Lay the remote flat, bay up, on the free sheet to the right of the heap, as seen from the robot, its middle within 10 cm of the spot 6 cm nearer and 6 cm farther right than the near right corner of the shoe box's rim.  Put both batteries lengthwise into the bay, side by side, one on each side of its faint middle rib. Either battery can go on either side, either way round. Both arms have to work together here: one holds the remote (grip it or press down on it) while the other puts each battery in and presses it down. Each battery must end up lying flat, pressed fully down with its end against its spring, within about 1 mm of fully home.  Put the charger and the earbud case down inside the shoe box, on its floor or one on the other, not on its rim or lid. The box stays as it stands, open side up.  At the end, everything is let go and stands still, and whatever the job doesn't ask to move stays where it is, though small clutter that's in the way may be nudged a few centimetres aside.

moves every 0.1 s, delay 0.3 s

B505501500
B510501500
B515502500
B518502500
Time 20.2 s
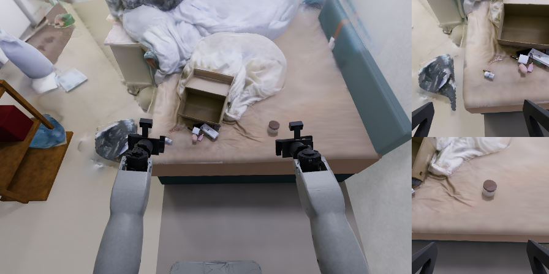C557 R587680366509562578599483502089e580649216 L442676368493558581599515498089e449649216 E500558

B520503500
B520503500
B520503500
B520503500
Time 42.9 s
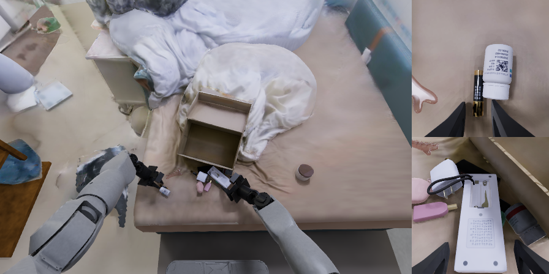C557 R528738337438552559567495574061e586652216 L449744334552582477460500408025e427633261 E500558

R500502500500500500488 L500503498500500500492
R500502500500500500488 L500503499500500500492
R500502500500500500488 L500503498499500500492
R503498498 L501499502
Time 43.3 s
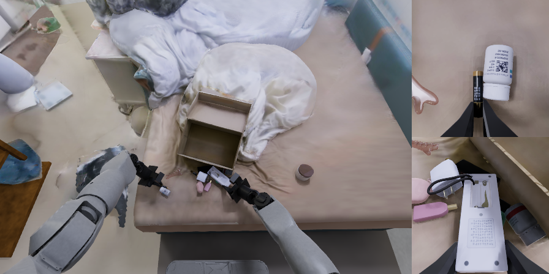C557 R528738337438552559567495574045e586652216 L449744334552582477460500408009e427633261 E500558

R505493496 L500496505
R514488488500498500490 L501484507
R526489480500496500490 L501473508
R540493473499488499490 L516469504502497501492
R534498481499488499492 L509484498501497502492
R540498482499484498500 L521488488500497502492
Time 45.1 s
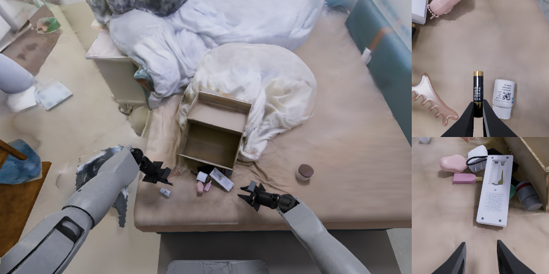C557 R542732324425553540546498589031e604648210 L458731334551584479463499407009e417633251 E500558

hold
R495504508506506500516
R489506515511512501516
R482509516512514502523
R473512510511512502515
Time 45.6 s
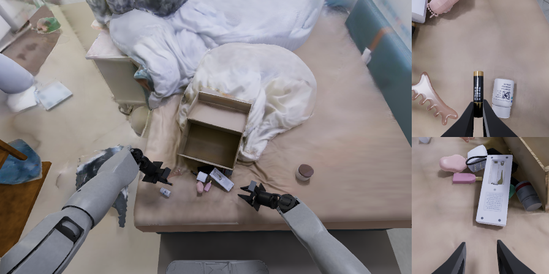C557 R543732325426552543548496588034e603648210 L457731334551584479463499407009e417633251 E500558

R474515507506507502510
R480514507502503501500
R487510505
R492505510
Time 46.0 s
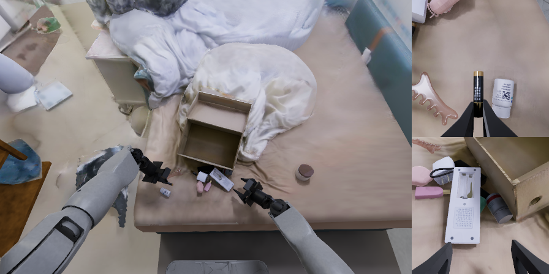C557 R539734333436542564563483575059e595651210 L457731334551584479463499407009e417633251 E500558

R493504510
R493507507
R491505505
R491506504
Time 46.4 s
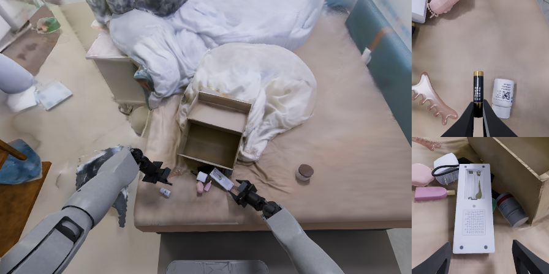C557 R535738334436542564564483575061e590652212 L457731334551584479463499407009e417633251 E500558

R491508502
R491510502
R492510500
R495509498
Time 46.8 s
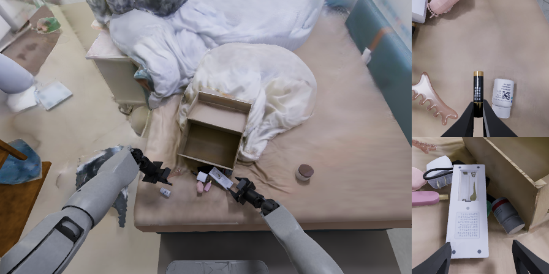C557 R534738337436540565565482574061e588652216 L457731334551584479463499407009e417633251 E500558

R497507497
R497507495
R497507495
R497507496
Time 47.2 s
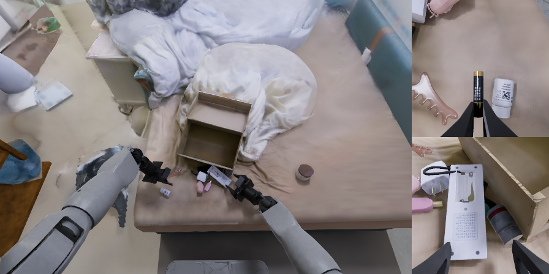C558 R526740336436540566565482574061e580654214 L451733330551584479463499407009e410635247 E500558

R498507496
R498506496
R498506496
R498502496
R498498495
R496498493499498500505
R493498493500497501505
R493498496
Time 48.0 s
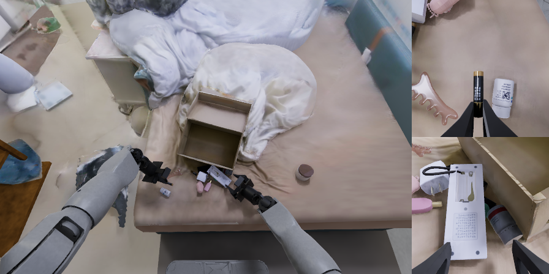C558 R526740335437541567566482573061e580654213 L451733330551584479463499407009e410635247 E500558

R496497500
R495499500501498500505
R494501498501498500505
R493501498
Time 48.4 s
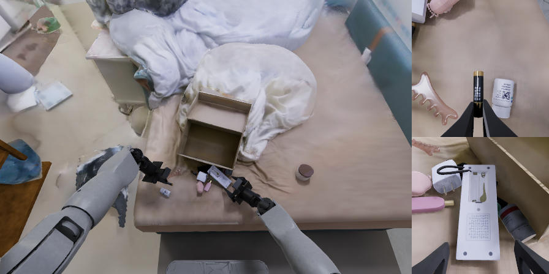C558 R524740333436542565564483575065e580654211 L451733330551584479463499407009e410635247 E500558

R496500500
R497499501
R498498502
R498498502
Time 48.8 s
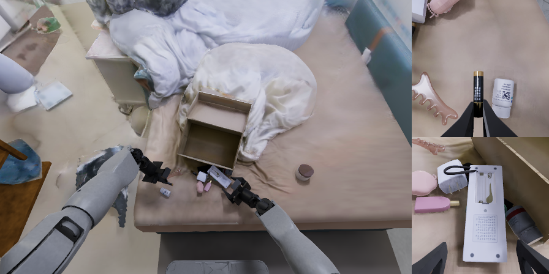C558 R523741331435542563563482576069e580654211 L451733330551584479463499407009e410635247 E500558

R498498502
R498498502
R498499501
R499500501
hold
hold
hold
hold
hold
R500502500
R500502500
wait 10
R499504504500501501494
R498507509500502502494
R496509509500502501494
R494506510
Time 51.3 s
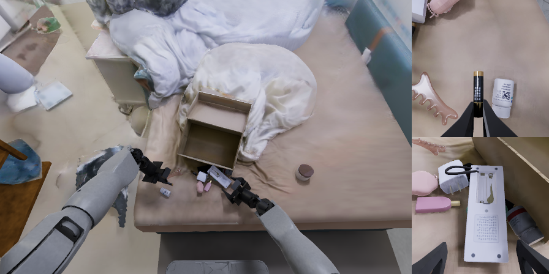C558 R522741331435542563563482576068e579654212 L451733330551584479463499407009e410635247 E500558

R496502508501500500469
R499501505501500500470
R501502501500500500483
R501503500500500500488
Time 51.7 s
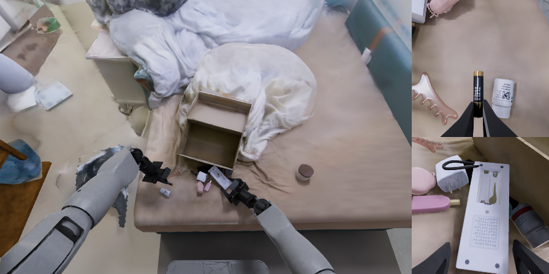C558 R520744333435541564564483575055e576654214 L451733330551584479463499407009e410635247 E500558

R501502500500500500488
R501502500500500500488
R503500498
R505497496
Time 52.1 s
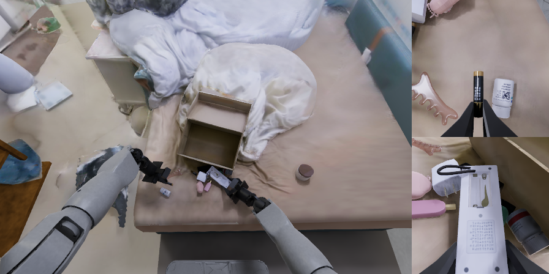C558 R520743334435540564564483575045e576654215 L451733330551584479463499407009e410635247 E500558

R512491492499499499490 L511500497500498502492
R518487487499497498490 L522498494501496503492
R531487480496491496490 L540496488502494504492
R540487476494487494490 L550496483501492505492
R550489476493482492490 L556495480501492505492
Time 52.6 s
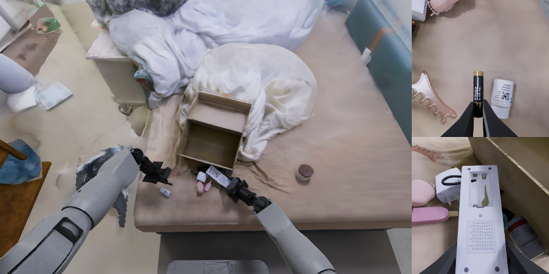C558 R520739333434540563563483576045e579654213 L452733330549585480466498406009e410636246 E500558

R553492477493479491490 L559494482502492505492
R555501487492477489490 L560494482502492505492
R555508497492477489490 L560493482502491505492
R553513506492478490490 L560493482502491504492
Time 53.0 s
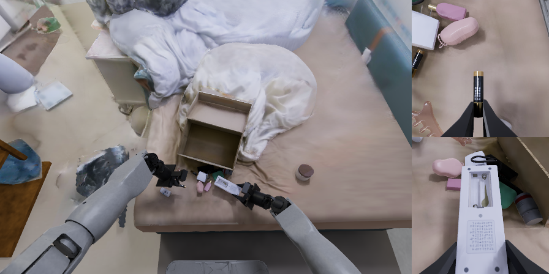C558 R533736320426551543543488589045e594651208 L469730325544589488478497402009e410639238 E500558

R534508510496487494490 L539496489501496502492
R532510511497488494490 L539497489501496502492
R520507507498490496490 L523498496501496502492
R516515501497493497490 L534498498502496502492
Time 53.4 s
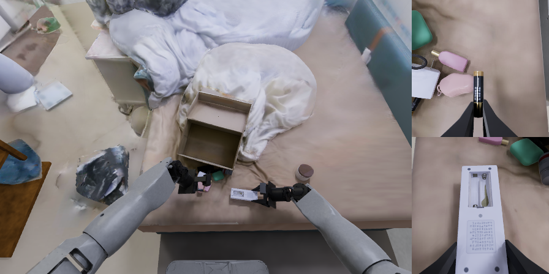C558 R553739317425565512513496599045e608646219 L490727319539592495491498400009e416643233 E500558

R509514504499497499490 L547500497501495503492
R505514501 L558504502501496502492
R498508501 L570505504
R497504501500500500514 L568506512
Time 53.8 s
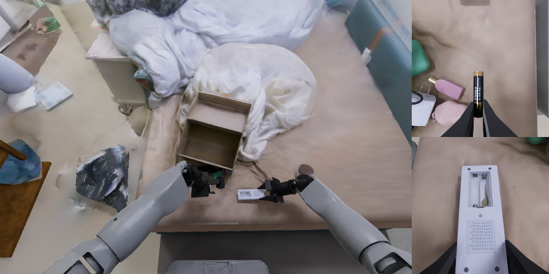C558 R560743318427569501501499600045e608644228 L500727316534594498497499400009e423646232 E500558

R499503501500500500510 L561508518
R501503500500500500508 L552510517
R501502500 L546512513
R501500501500500511500 L531512505
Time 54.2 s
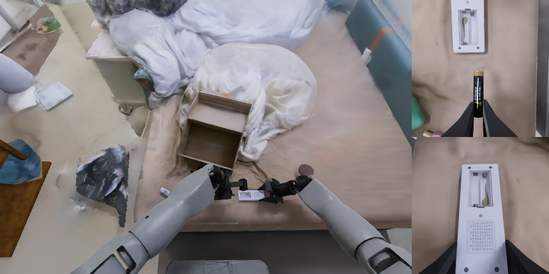C558 R560745318427568500500500600050e606644231 L525730316534594498499498400009e439649236 E500558

R503498501500500522500 L518513500
R504501502499501515478 L507510497
R501502504500501504478 L503508497
R497500504501500500487 L503506497
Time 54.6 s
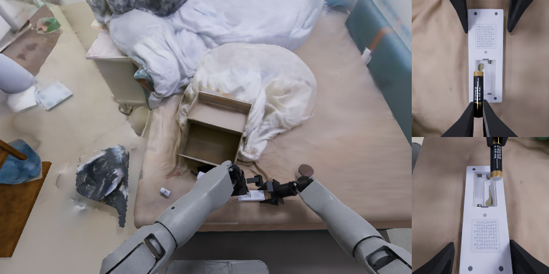C558 R561745317421561499498500600054e605644232 L540734320535594499500499400009e454649241 E500558

R498501502500500500487 L503506496
R499505500500500500487 L503505497
R499508498 L503505497
R499506499 L502503498
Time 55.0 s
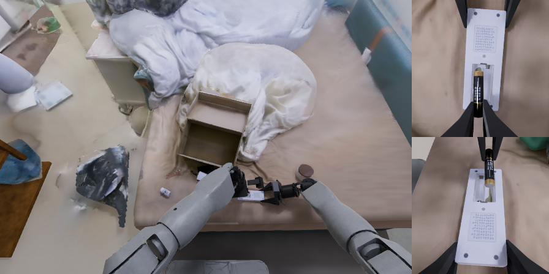C558 R562745317416554499499501600046e601645237 L540736319535594499500499400009e456650241 E500558

R499505499 L501502500
R500504499
R500504499 L502501500
R500504499 L502501500
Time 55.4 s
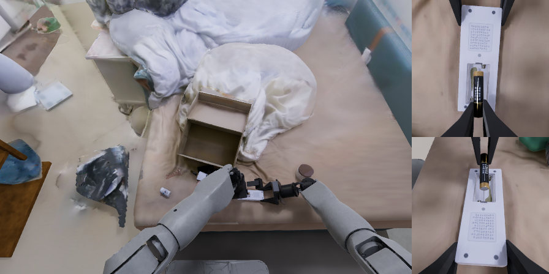C558 R561746318415553499499499600046e600645238 L540738318534594499500499400009e456650240 E500558

R500504499 L501502500
R500504499
R500504499
R500503500 L499505499
R500503499 L498509498
R500504499 L498510497
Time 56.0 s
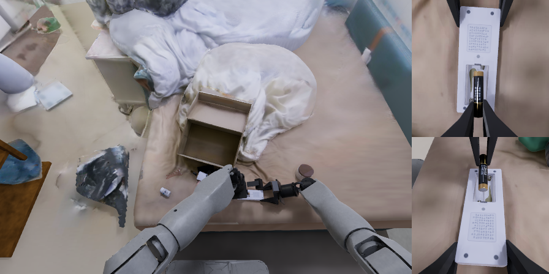C558 R561746318415553499499499600046e600645238 L540738318534594499500499400009e456650240 E500558

R500504500 L499511497
R500503501 L501510498
R500503500 L502509499
R500503499 L502505500500499500514
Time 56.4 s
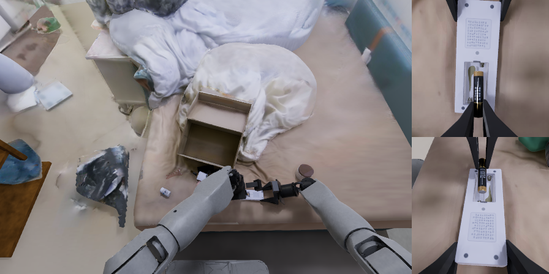C558 R561746318415553499498499600046e600645238 L539740318534594500500500400009e456650240 E500558

R500503500 L501502501500499500508
R500503501 L501502500500500500506
R501502500
R501503499
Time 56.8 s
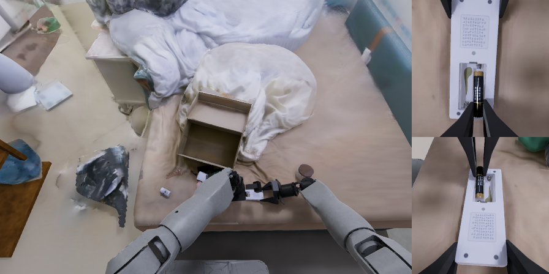C558 R561746318415553499499500600046e600644238 L539743318534594500499500400013e457650240 E500558

R501503500
R500502501 L498495501
R501502500 L496488501
R501503499 L493487503500501494500
R500502500 L490490505500501489500
R501502501 L483498504499501486500
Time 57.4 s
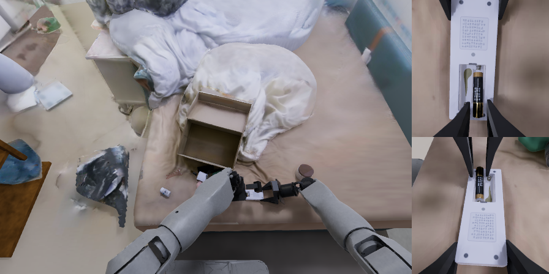C558 R561746318415553499498499600046e600644238 L540741317534594500499500400017e457650240 E500558

R501502501 L481502504499502485500
R501502501 L486501503499503484500
R501502500 L489501503500502486500
R501502500 L492501502500501490500
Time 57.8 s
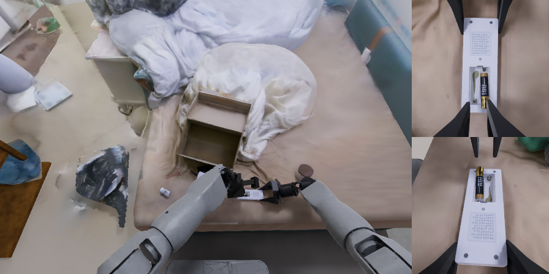C558 R561746318415553499499499600046e600644238 L538736320549587499497501400017e452650238 E500558

R501503500 L496504497499501494500
R501502500 L500507495499501497500
R501502499 L503507494
R501502500 L505507493
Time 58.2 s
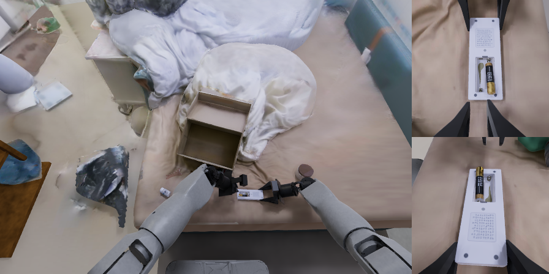C558 R561746318415553499498499600046e600644238 L533735322563577498495502400016e448650237 E500558

R501502501 L504505494
R501502500 L502503497
R501502500 L501502498
R501502499 L500502500
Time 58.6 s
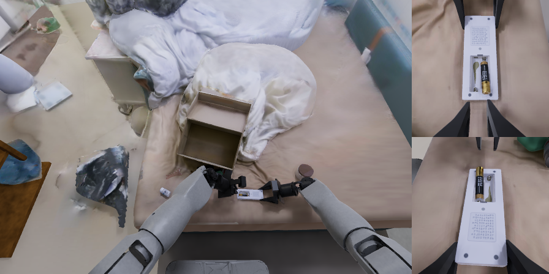C558 R561746319415553499499499600046e600644238 L534737320565576497495501400016e448651237 E500558

R501502499 L500502500
R501502499
R501502500
R501502500
R501502500
R501502500
R501502500
R501502499
R501502499
R501502500
hold
R501502500
R501502499 L500502499
R501502499
R501502500
R501502500
R501502500
R501502500
R501502500
R501502499
R501502499
hold
R501502500 L502505498500500500490
R501502500 L504508497500500500490
L506509496
R501502500 L507508496
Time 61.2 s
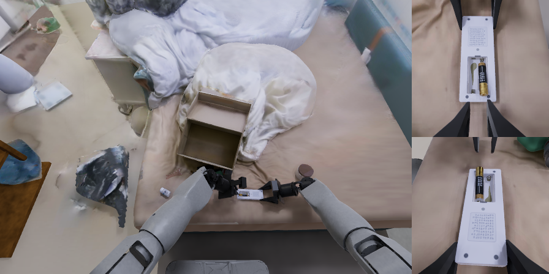C558 R561746319415553499499499600046e600644238 L534738320565576497495501400013e448651236 E500558

R501502500 L508505497
R501502500 L508503498
R501502500 L509502499
R501502499 L509501500
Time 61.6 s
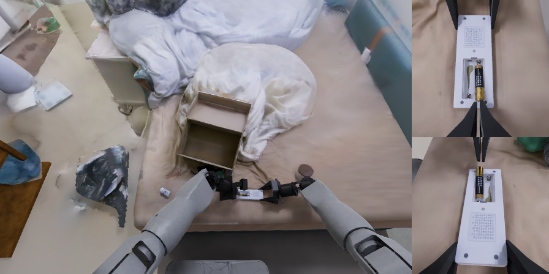C558 R561746319415553499499499600046e600644238 L536740318565576497495500400003e450651236 E500558

R501502499 L509501501
R501502499 L509501501
R501502500 L511501500
R501502500 L513500500
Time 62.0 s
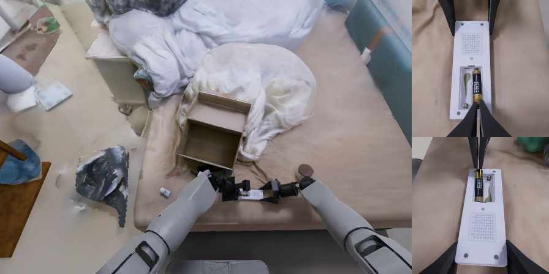C558 R561746319415553499499499600046e600644238 L538741318565576497495501400003e452651236 E500558

L509503501
R501502500 L502506503
R501502500 L497508504
R501502500 L498509504
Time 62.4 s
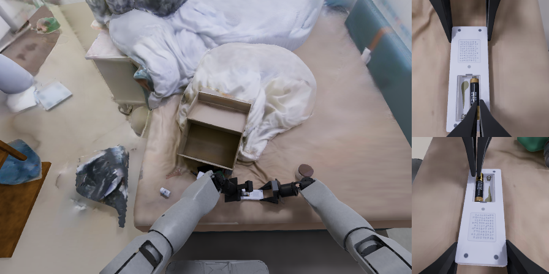C558 R561746319415553499499499600046e600644238 L542741317565576496494501400003e454651237 E500558

R501502500 L498507503
R501502499 L498504503
R501502499 L496497503
R501502500 L497488503
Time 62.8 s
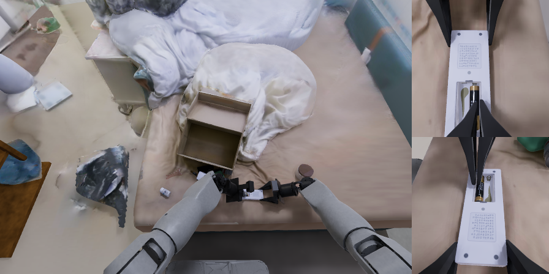C558 R561746319415553499499499600046e600644238 L543743317567574496494500400003e456651238 E500558

R501502500 L498482502
R501502500 L498481500
R501502500 L496491499
R501502500 L497499499
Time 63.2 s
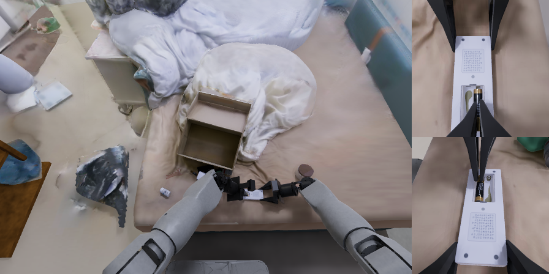C558 R561746319415553499499499600046e600644238 L544739318566575497494501400003e455651237 E500558

R501502499 L498502499
R501502499 L498503499
R501502500 L498503499
R501502500 L498503500
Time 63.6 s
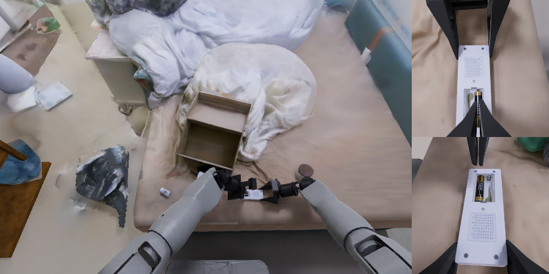C558 R561746319415553499499499600046e600644238 L544735318566575497493501400003e453651236 E500558

R501502500 L499502500
R501502499 L499502500
R501502500
R501502500
R501502500
R501502499
L494497500
R501502500 L488493500
R501502500 L474489503502501501505
L463488506504501502505
R501502500 L452493513509503506514
R501502500 L446499518513505509513
